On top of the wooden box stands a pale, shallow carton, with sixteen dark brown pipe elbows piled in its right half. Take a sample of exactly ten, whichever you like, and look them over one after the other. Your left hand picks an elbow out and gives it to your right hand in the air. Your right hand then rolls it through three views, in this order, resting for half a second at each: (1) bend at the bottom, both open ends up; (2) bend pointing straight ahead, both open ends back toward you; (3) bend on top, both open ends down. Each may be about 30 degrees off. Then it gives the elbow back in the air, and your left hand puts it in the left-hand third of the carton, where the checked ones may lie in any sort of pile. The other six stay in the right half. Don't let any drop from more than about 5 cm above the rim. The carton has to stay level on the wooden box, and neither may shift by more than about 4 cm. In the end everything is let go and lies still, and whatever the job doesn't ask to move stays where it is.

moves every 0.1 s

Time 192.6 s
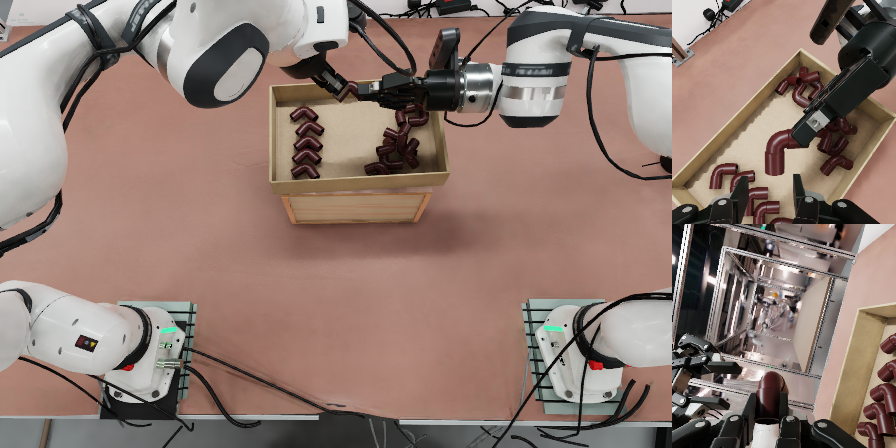C571 R507658369400502501502597523022e628593283 L495647367529592527569500428041e388590267

R499497501570499501490
R499497501572499501490
R499497500572499500490
R499497500562499500490
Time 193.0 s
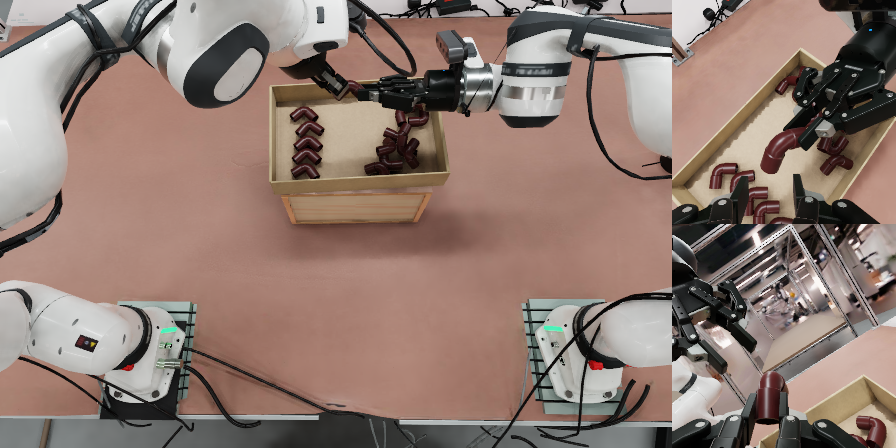C571 R508658370400501501502555583022e628593283 L495647367529592527569500428041e388590267

R499497500551499500490
R499497500531500500490
R499497500516500500490
R499497500506500500490
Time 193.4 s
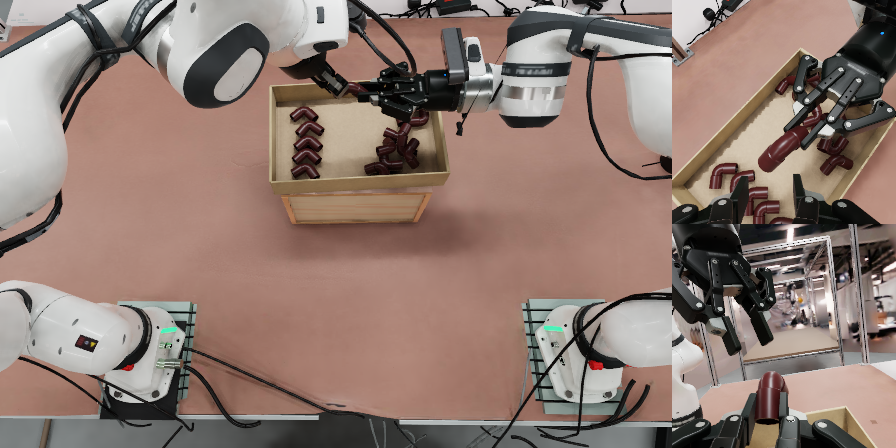C571 R508658370400501501501516599022e628593283 L495647367529592527569500428041e388590267

R499497500
R499497499
R499497499
R499497499
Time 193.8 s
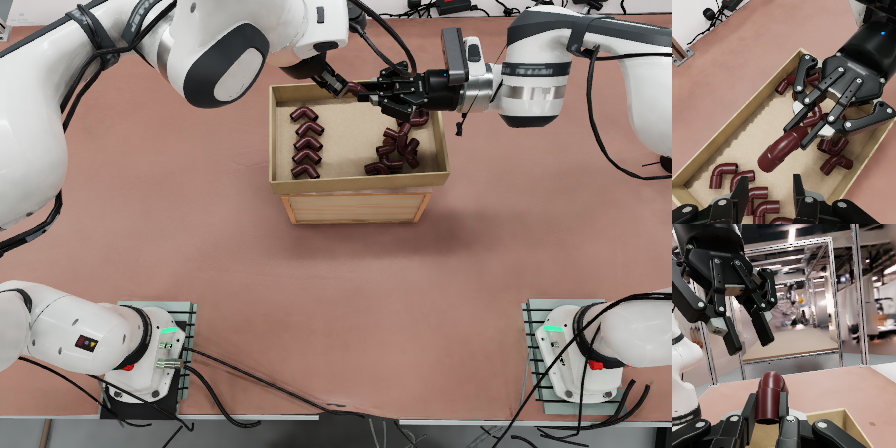C571 R507657370400501501501514599022e628593283 L495647367529592527569500428041e388590267

R499497499
hold
hold
hold
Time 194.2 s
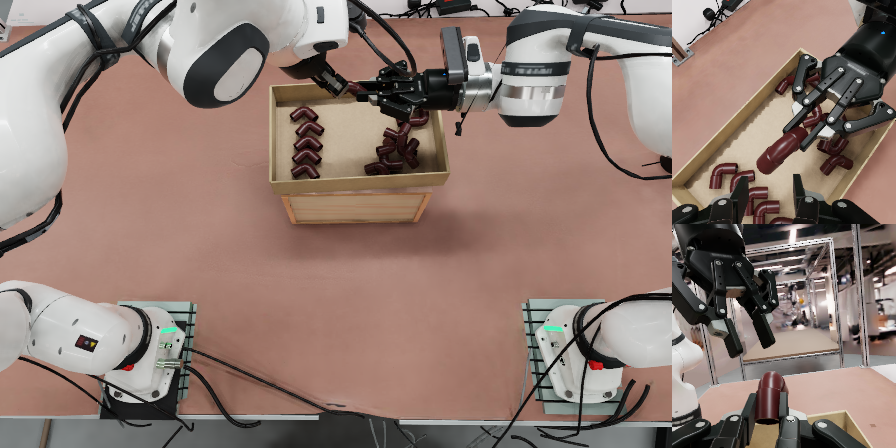C571 R507657370400501501501514599022e628593283 L495647367529592527569500428041e388590267

hold
R501500500490501499490
R501500500480501499490
R501500500461501499490 L500501500
R501500500447501499490 L501503501
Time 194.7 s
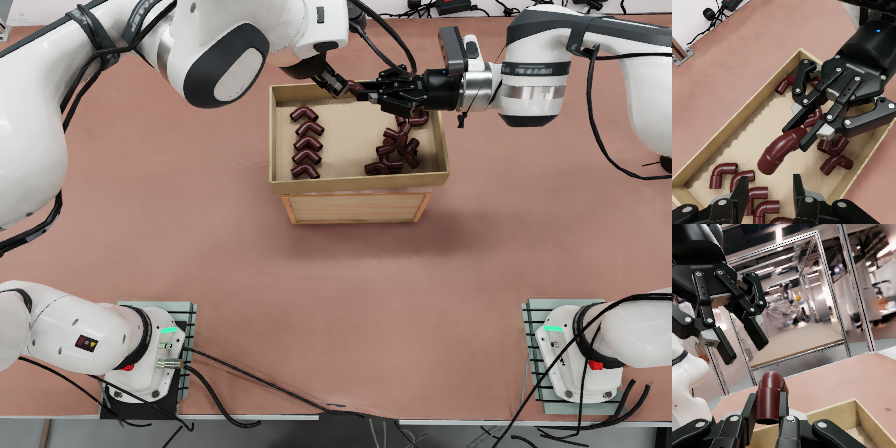C571 R507657370400501501501538593022e628593283 L495647367529592527569500428041e388590267

R501500500438501499490 L502508502
R501500500434501499490 L504514504
R501500500433501500490 L505519506500500501500
R501500500433501500490 L507523508
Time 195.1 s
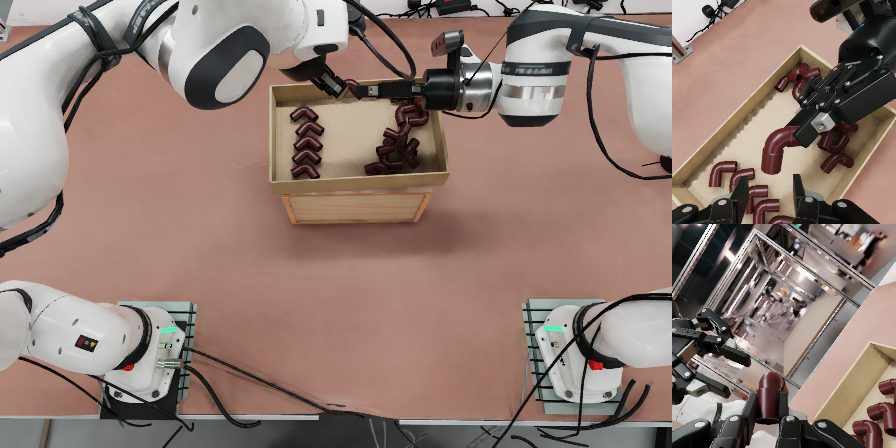C571 R507657369400501501502583556022e628593283 L495649367528592527569500428041e388590267

R501500501443501500490 L509521509
R501500501452501500490 L510518509
R501501501470501500490 L509514508
R501501501483501500490 L508510507
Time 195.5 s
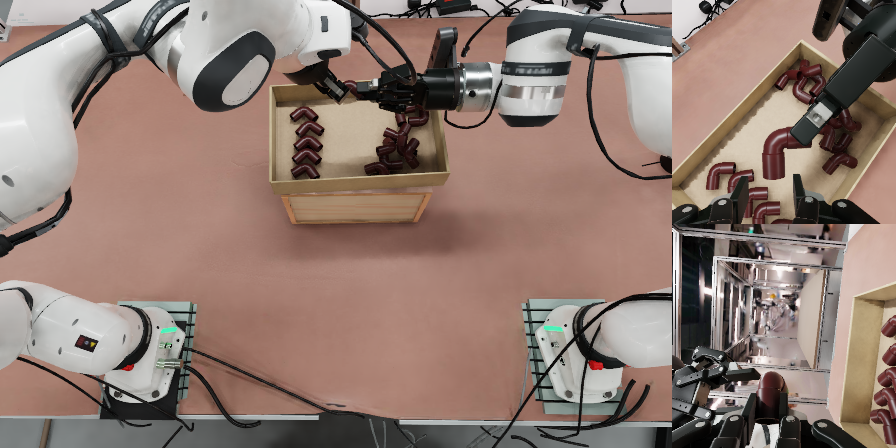C571 R507657369400502501502600506022e628593283 L496652368528593526569500428041e389590269

R501501501492500500490 L507508506
R501501501495500500490 L506507505
R501501501497500500490 L506507505
L506507505
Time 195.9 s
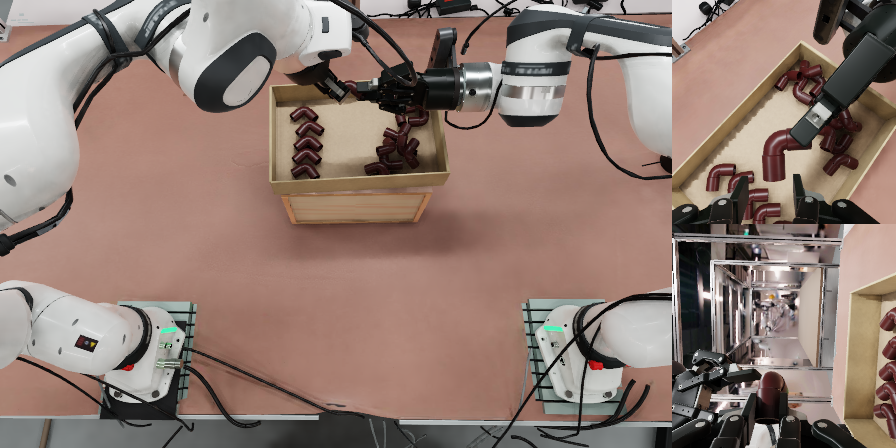C571 R507657369400502501502600502022e628593283 L496653368528592527569500427041e389590269

L506509505
L506510505
L506514506
L506518507
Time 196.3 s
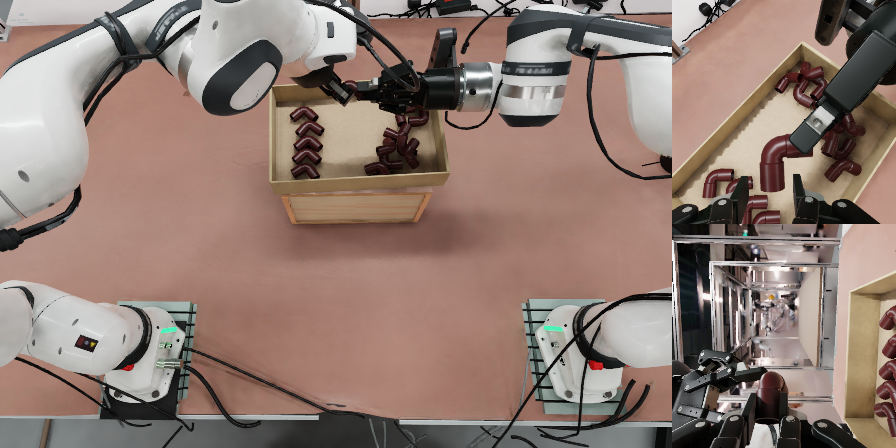C571 R507657370400502501502600501022e628593283 L498656369528592527569500428041e390590271

L505517506
L504514505
L503508503
R499501498 L501503502
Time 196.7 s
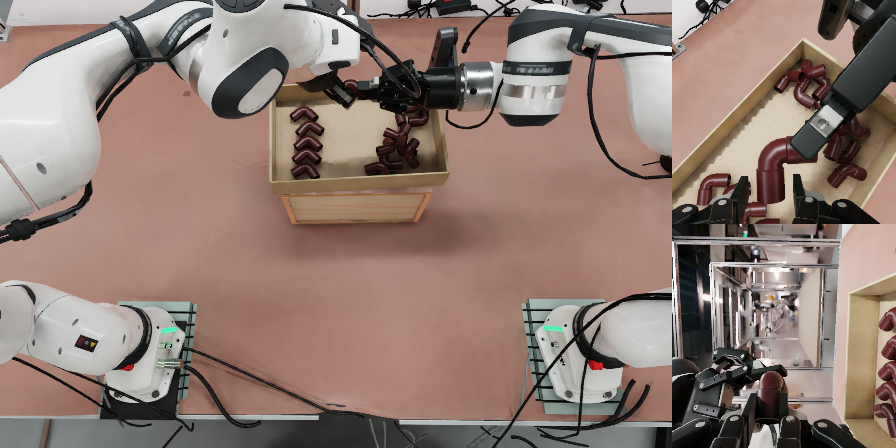C571 R508657370400502501502600501022e628593283 L499660371528592527569500428041e391591274

R499501498
R499501498
L500499500500500500460
L500499500500500500460
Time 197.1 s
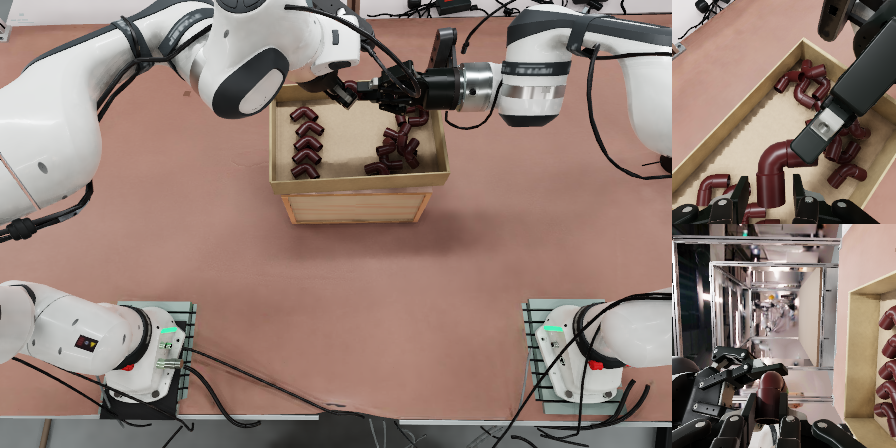C571 R507657370400502501502600501022e628593283 L499661371528592527569500428033e391591274

L500499500500500500460
L499499500500500500476
L499499500500500500477
L499499500500500500477
L499499500500500500477
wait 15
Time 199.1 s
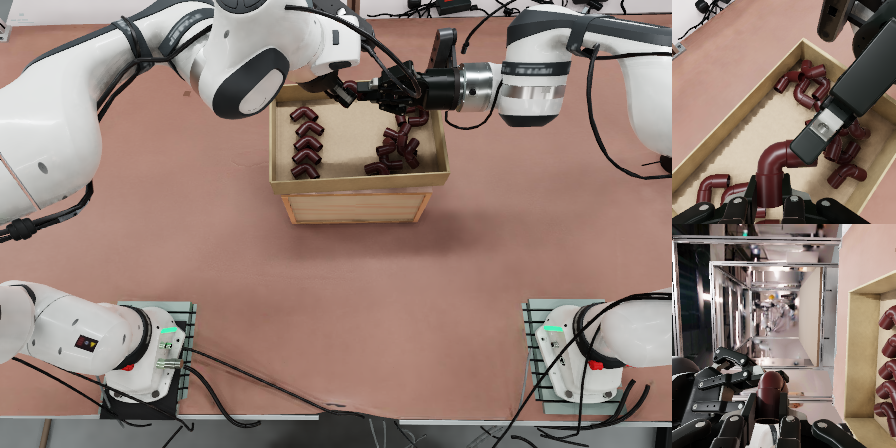C571 R507657370400502501502600500022e628593283 L499661371528592527569500428023e391591274

R500500500500500500518
R500500500500500500518
R500500500500500500518
R500500500500500500511
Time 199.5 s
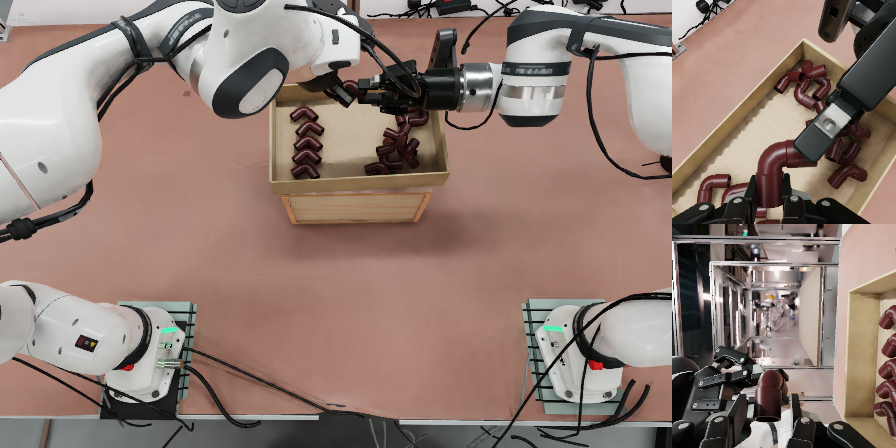C571 R507657369400501501501600500040e628593283 L499661371528592527569500428023e391591274

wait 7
R501499501
R502499501
R514499501
R526499501
R546499500 L498503501499500501490
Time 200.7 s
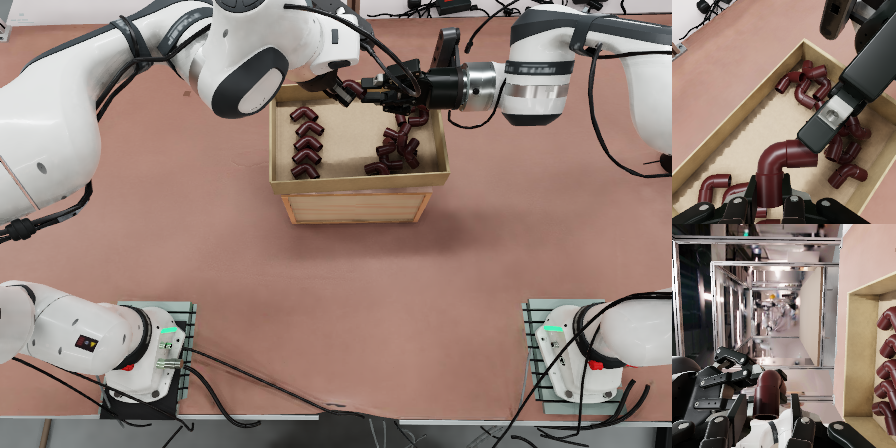C571 R510657370400501500501600500040e629593283 L499660371528592527569500428023e391591274

R562499499 L495505504498500502490
R578497497 L481517516496499504490
R588496495 L468528529494498505490
R595495493 L455542542493497506490
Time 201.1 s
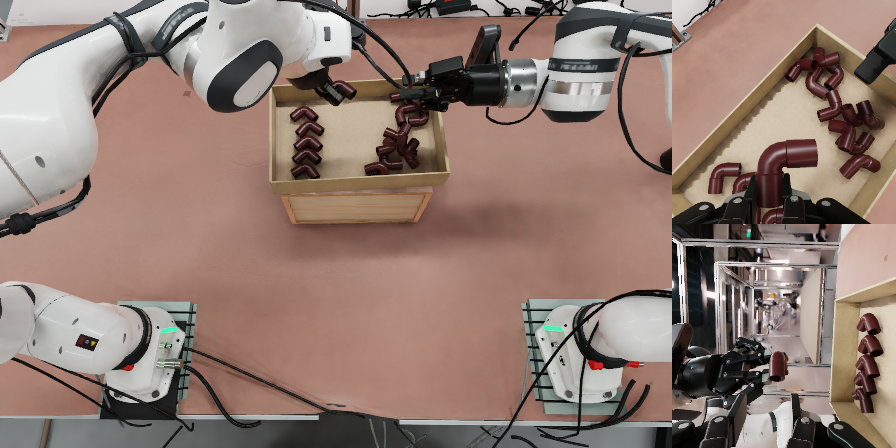C571 R532659372400501500501600502040e633592279 L492664374523594524570501429023e391591275

R597494493 L450554550492497507490
R592494492 L453564549491498507490
R585494493 L458568546491498507490
R561495493 L473560533494499505490
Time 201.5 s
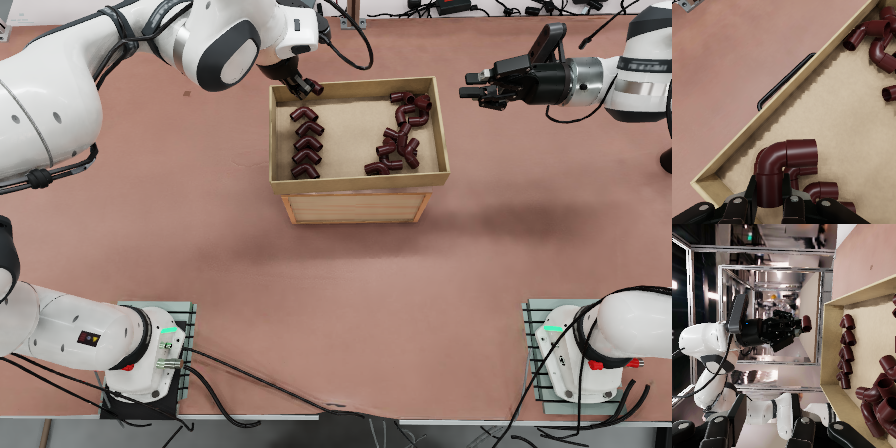C571 R560658372400501501501600503040e638590274 L476680387516597516573499432023e391592284

R540495493 L486549523496500504490
R518496492 L499532514
R505496492 L504520510
R501496492 L505511509
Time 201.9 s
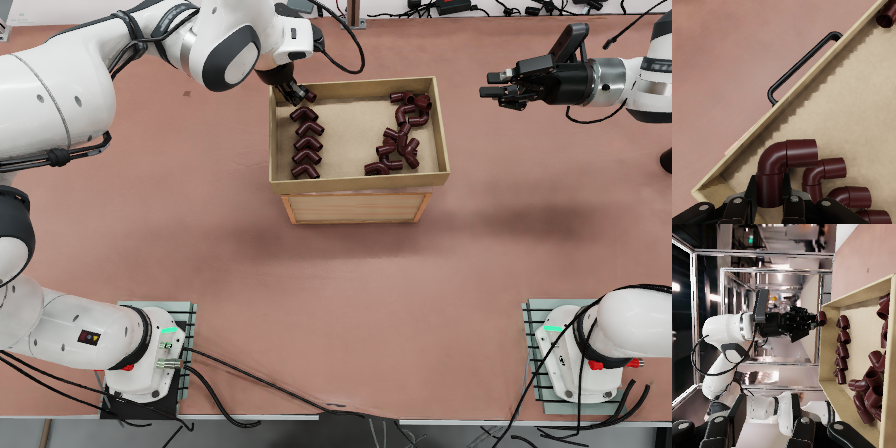C571 R567658372400500501500600502040e639590274 L473689389514598512574498432023e392594290

R501496493 L505507508
R501495493 L505507508
R501495493 L505507508
R501495494 L505507508
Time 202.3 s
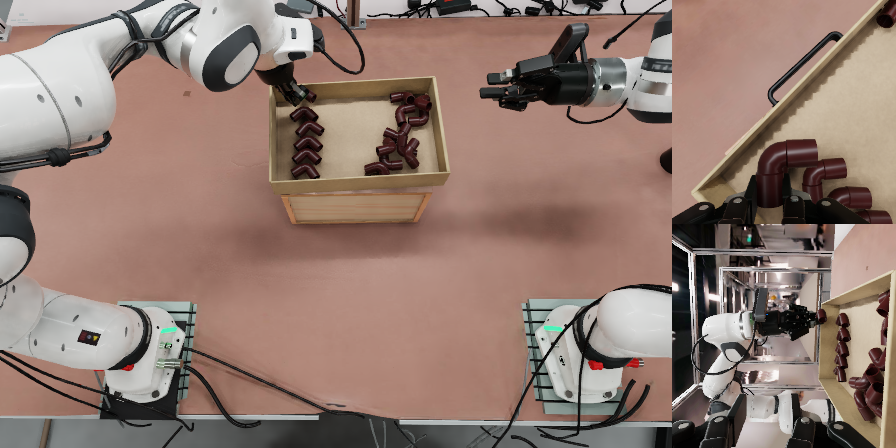C571 R567658371400501501501600501040e639590273 L473689390514598513573499432023e392594290

R501496495 L505507508
R501498497 L505510506
L505512504
L504518503
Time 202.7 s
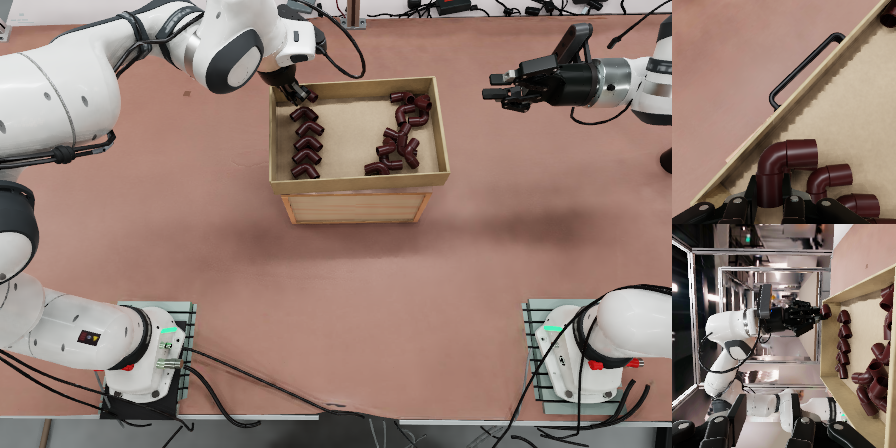C571 R567656370400501501501600500040e639590270 L474691391513598514572500431023e392595291

R499503502 L502523502
R498502502 L501522501
R498502503 L500519499
R499502503 L500512499
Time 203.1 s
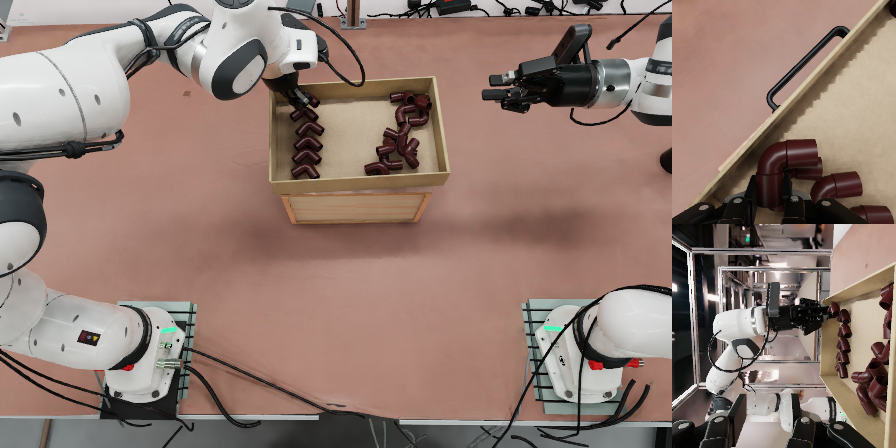C571 R567657370400501501501600500040e639590270 L474697392514598514572500430023e393596294

R500502503 L499506499
R500501503 L499502499501498500514
R500501503 L498501499501498500512
R500501502 L498501498501498500512
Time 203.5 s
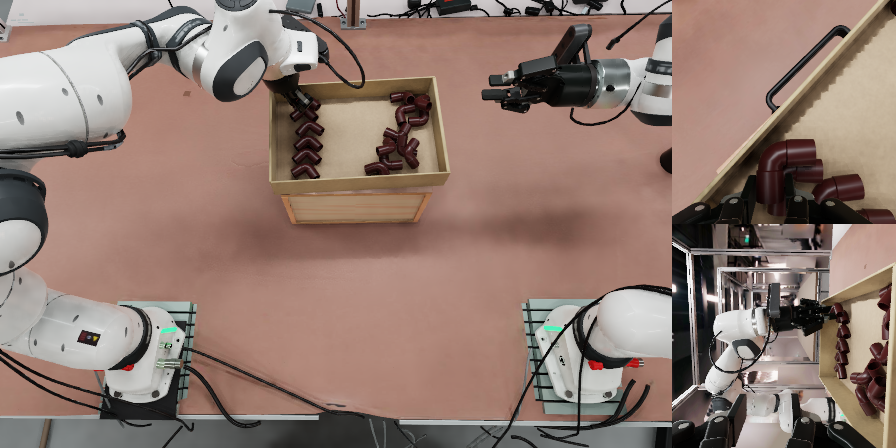C571 R567657370400502501502600500040e639590270 L475698392514598514572500430032e393596295

R499500502 L498501498500498500507
R499500502 L498501498
R499500502 L498500498
R499500502 L498499499
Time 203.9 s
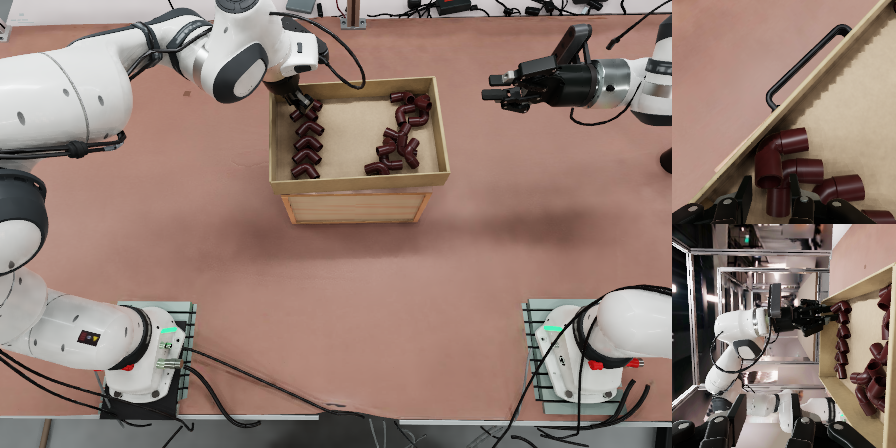C571 R567657370400502501502600500040e639590270 L475699392514598514573499431035e393596295

R499500502 L498498499
R499500502 L498498499
R499500502 L498498499
L498498499
L499496499
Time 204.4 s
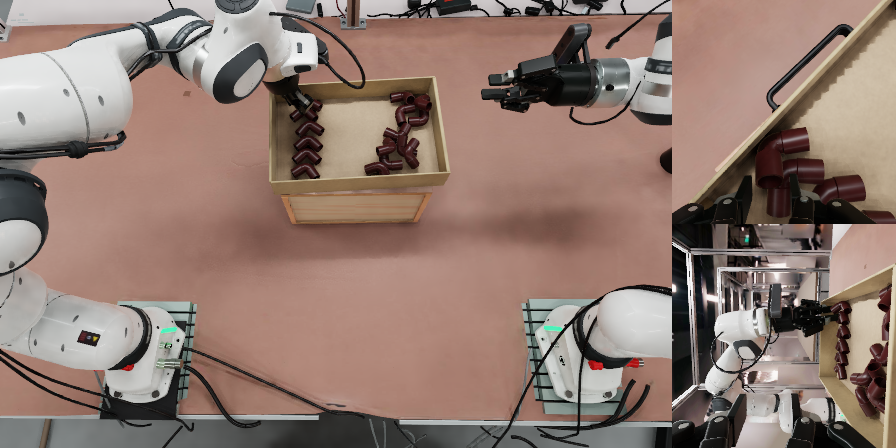C571 R567657370400502501502600500040e639590271 L474699392514598514573499432035e393596294

L499495499
R500500500497500501500 L502483497500501501500
R500500500494501500500 L505472495499502501500
R500499500481501500500 L522465484494508501500
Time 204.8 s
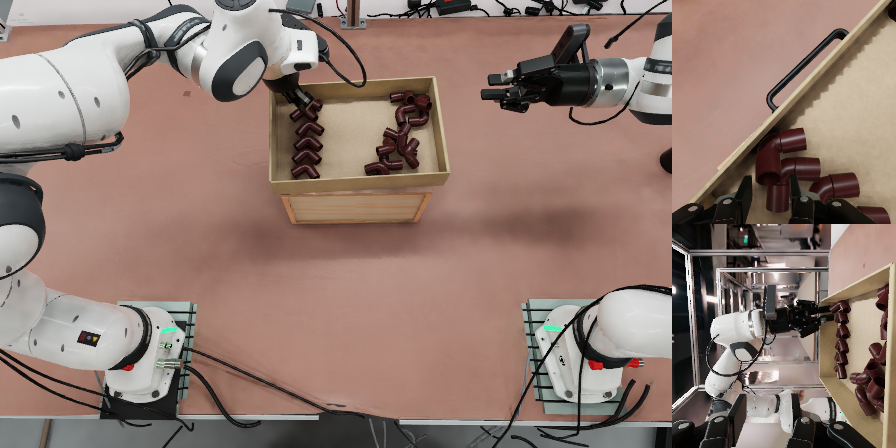C571 R567657371400502501502600497040e640590271 L475695391513598514572500431035e393596293

R500499500470501500500 L538460475489514500500
R500498499457501500500 L561468463485520498500
R500499499448501500500 L579477456482524495500
R500499499441501500500 L591489454480526493506
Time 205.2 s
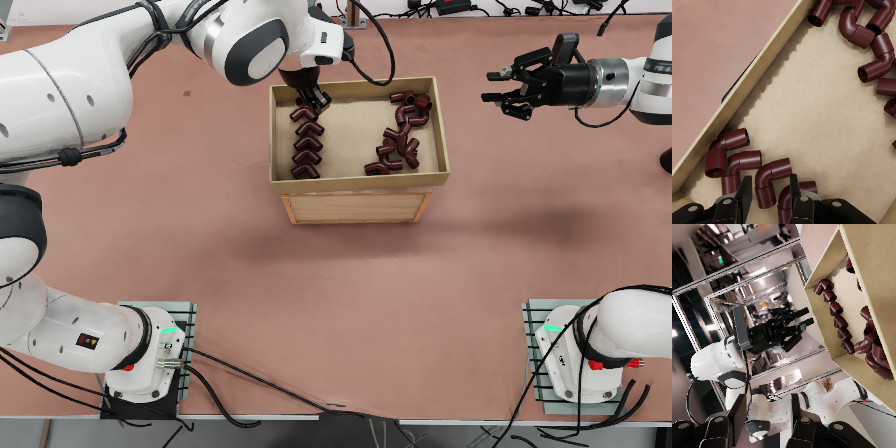C571 R567657371400502501502592462040e640590271 L485685381512599506563497422035e395596292

R500499499439502500500 L596497455478526492506
R500499499437502500500 L589500462478525491506
R500499499437502500500 L581500469478524490500
R500499499437502500500 L559499482482518491500
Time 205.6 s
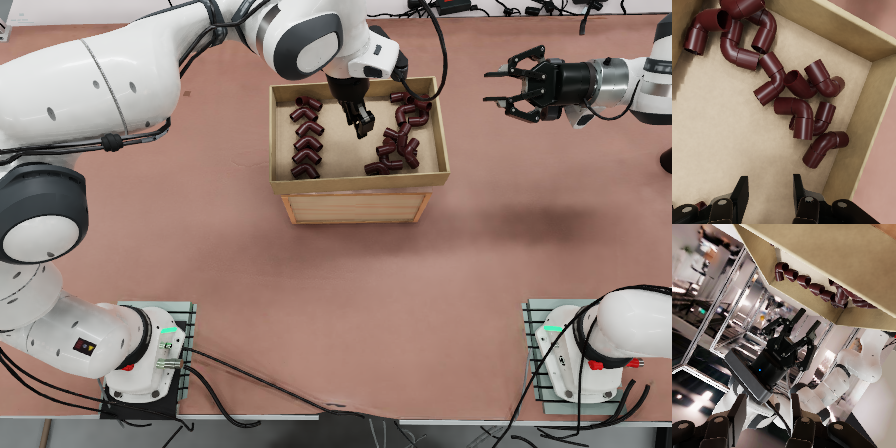C571 R567657371400502500501543410040e640590271 L510683365514598486541481411041e404604303

R500499499437502500500 L541498491485513491500
R500499499437502500500 L525497498489508493500
R500499498437502500500 L515496499491506494500
R501499498437502500500 L511494499493505495500
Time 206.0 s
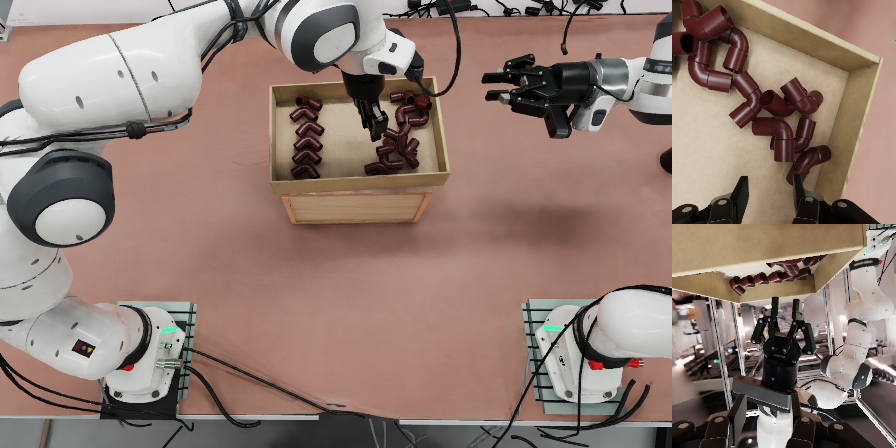C571 R567657371400502499500478402040e639590271 L516684364515597480535475410041e409609308

R501499498437502500500 L510495497493504495500
R501499498437503500500 L510496497493504495500
R501499498437503500500 L510497497493504495500
R501499497437503500500 L508498499494503496500
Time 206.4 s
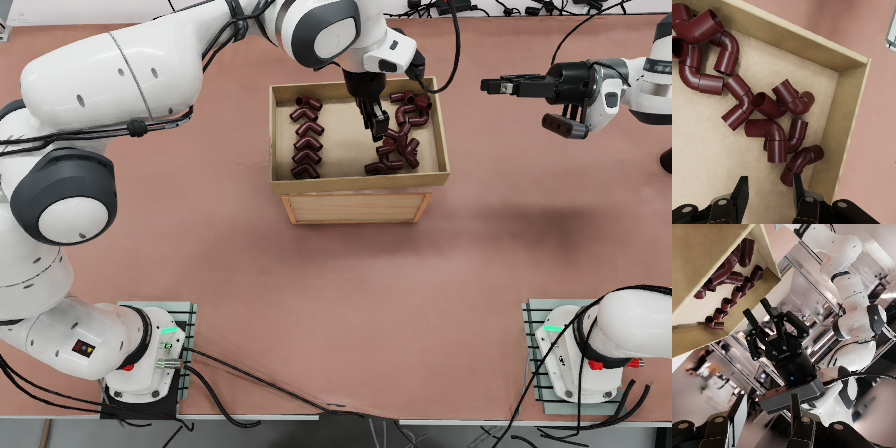C571 R567657371400502500499423437040e639590271 L517683363516596476532472410041e409610309

R501498497438502500500 L506499501496501497500
R501498496446502500500 L504499502498500498500
R501498496454502500500 L501498501
R501498496469502500500 L499498500
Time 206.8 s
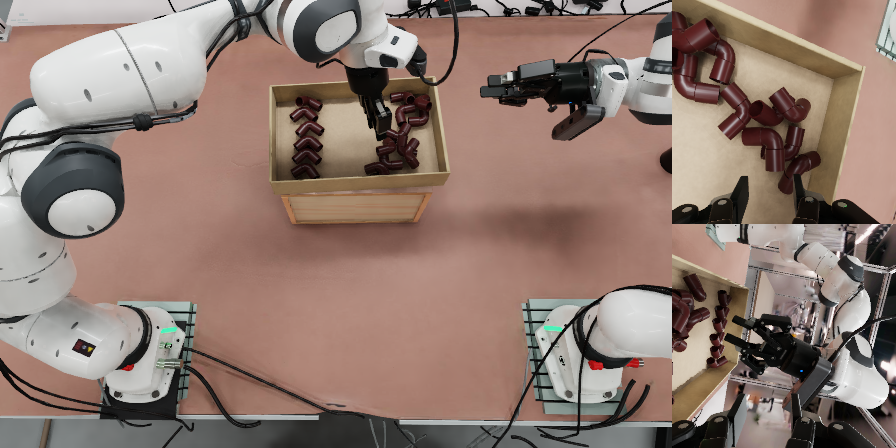C571 R567658371400501500499401486040e639590271 L519683364518594473531468410041e410612311

R501497496480502500500 L498498499
R501497496489502500500 L498499498
R501497496494502500500 L497499499
R501497496496501500500 L497500499
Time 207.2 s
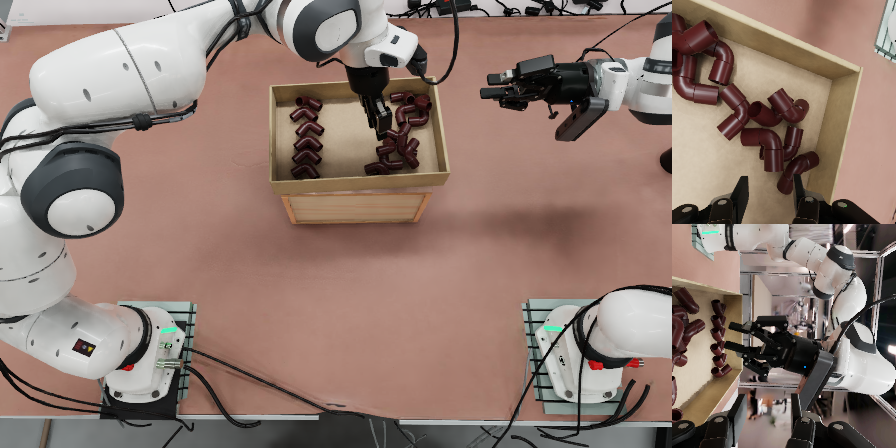C571 R567658371400501500499400497040e639590271 L519683364519594473531468410041e410612311

R501497496497501500500 L497500499
R501497496 L497500499
R501497496 L497500499
R501497496 L497500499
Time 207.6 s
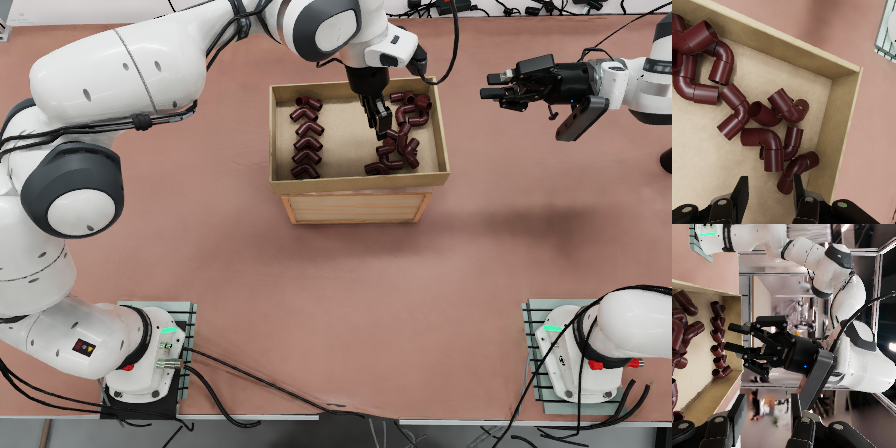C571 R567658371400501500499400500040e639590271 L519683364519594473531468410041e410612311

R501497496 L497500499
R501497497 L497500499
R501498498 L497500499
L497500500
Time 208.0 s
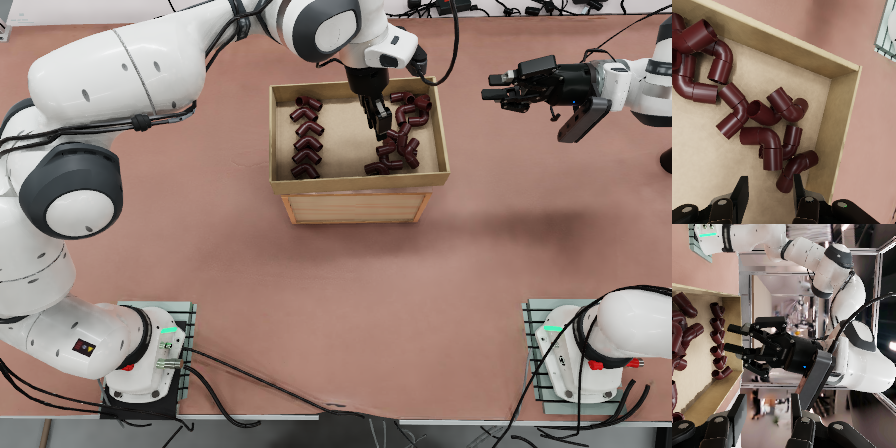C571 R567657370400502500498400500040e639590269 L519683363518595473531468410041e409611311

L498501501
L499501501
R499500502
R499500502
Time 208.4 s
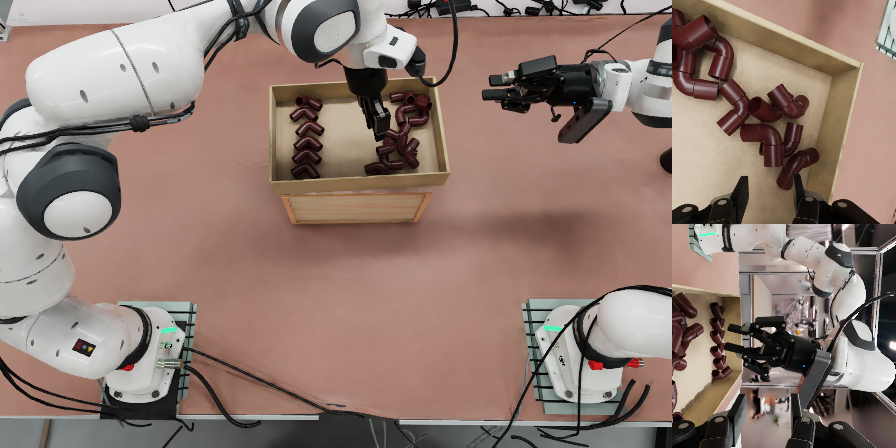C571 R567657370400502501498400500040e639590269 L518683363518595473531469410041e409611311

hold
L502500501
L502500501
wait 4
L501502500
L502504499500501500500
L504511497500501501500
L506517495500502502500
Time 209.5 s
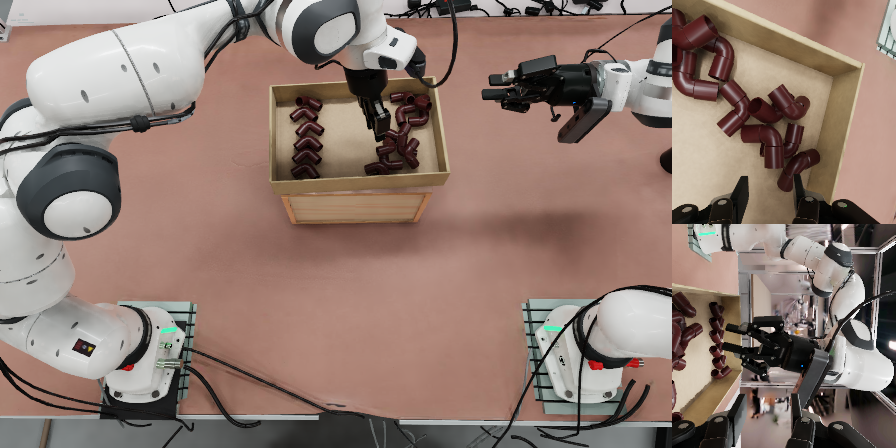C571 R567657370400501501499400500040e639590269 L518683363518595473531469410041e409611311

L508522494
L509526495
L509523498
L507520500
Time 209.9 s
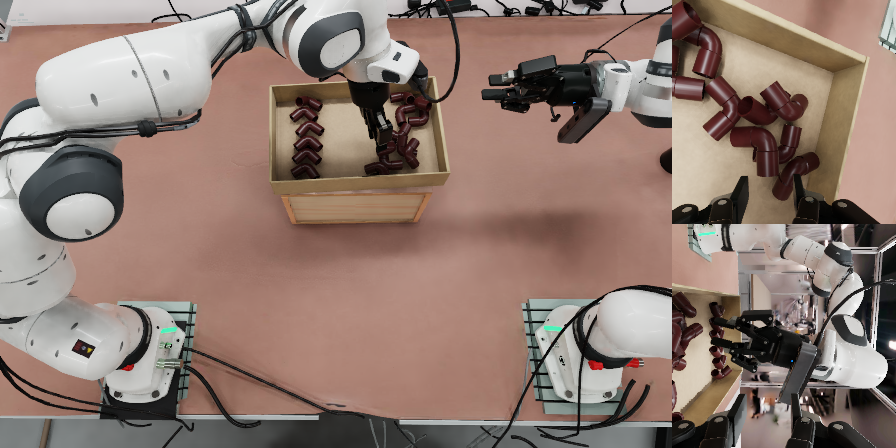C571 R567657370400501501499400500040e639590269 L520689360517595473531469410041e410611310

L506513502
L505509504
L505506504
L505506504
L505506504
L505506504
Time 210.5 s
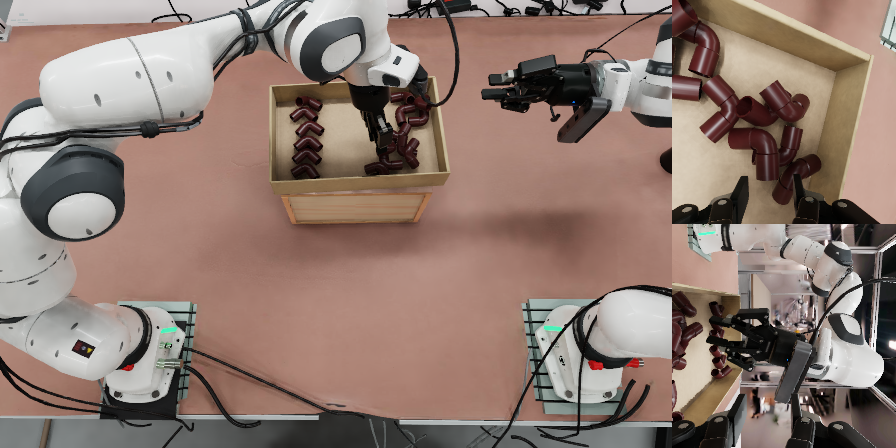C571 R567657370400501501499400500040e639590269 L520691360517595473531469410041e410612311

L505508503
L505508503
L505511501
L505514500
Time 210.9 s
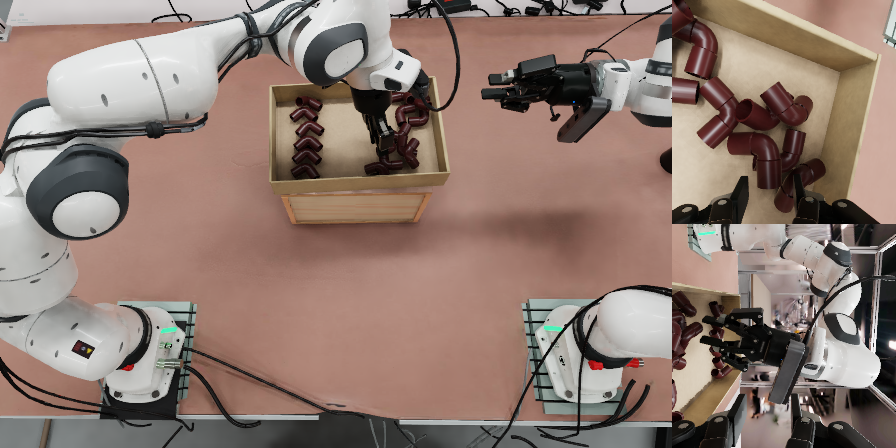C571 R567657371400501501499400500040e639590269 L521693360516595473530469410041e411612311

L504513499
L503512498
L501508499
L499504500
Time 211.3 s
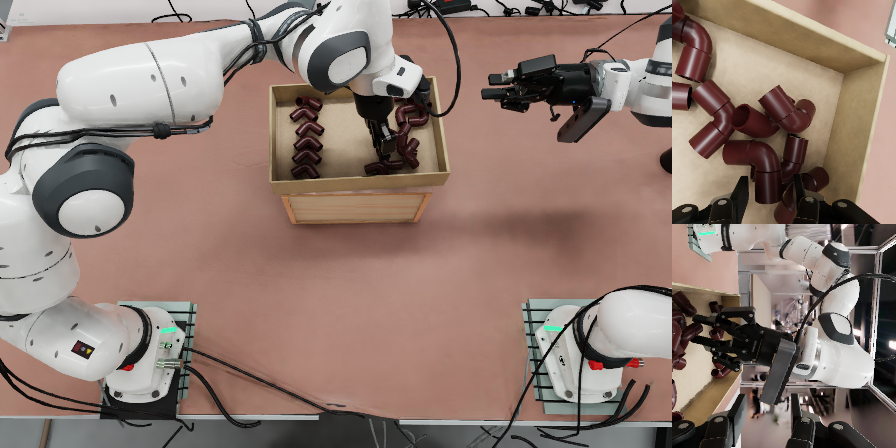C571 R567657371400501501499400500040e639590269 L522697359517595472530469410041e412614312

L498501501
L498500501
hold
hold
L499500500501500501460
